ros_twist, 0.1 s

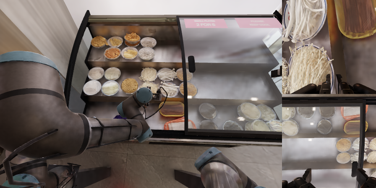R 373 -467 492, 47 2 -89, 0 100 2, 88. L 527 -39 41, 45 -8 -89, -88 11 -46, 14. Camera 115 -20 798, 49 4 -87, 4 -100 -2

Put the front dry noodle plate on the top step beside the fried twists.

right_twist: {linear: {x: 0.000, y: 0.000, z: 0.000}, angular: {x: 0.00, y: 0.00, z: 0.00}}
right_gripper: {position: 0.088}
left_twist: {linear: {x: -0.019, y: 0.040, z: 0.094}, angular: {x: 0.01, y: 0.00, z: -0.08}}
left_gripper: {position: 0.014}
